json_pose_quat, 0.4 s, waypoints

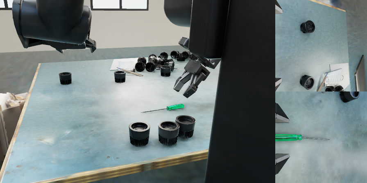R 327 -133 69, -4 60 -80, 100 7 1, 59. L 557 225 193, 79 -13 -60, -16 -99 0, 107. Camera -419 270 371, 90 -28 -34, -29 -96 1
{"right": {"position": [0.327, -0.133, 0.069], "rotation": [0.232, -0.645, -0.694, -0.220], "gripper": 0.059}, "left": {"position": [0.557, 0.225, 0.193], "rotation": [0.038, 0.893, -0.072, 0.443], "gripper": 0.107}}

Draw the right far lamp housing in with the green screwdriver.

{"right": {"position": [0.326, -0.130, 0.060], "rotation": [0.236, -0.642, -0.696, -0.219], "gripper": 0.052}}
